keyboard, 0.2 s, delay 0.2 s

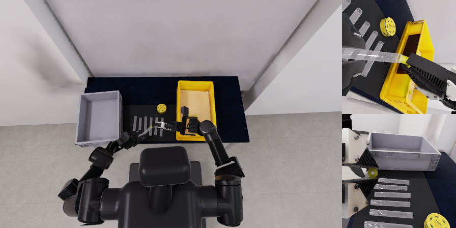R -99 1208 430, -78 58 23, 61 79 8, 22. L -177 1267 397, 72 41 57, 60 6 -80, 20. Camera 1385, 1 92 39, 100 -1 0

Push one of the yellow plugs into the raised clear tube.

R> d2 r2 w2 x13 L> f1 x13
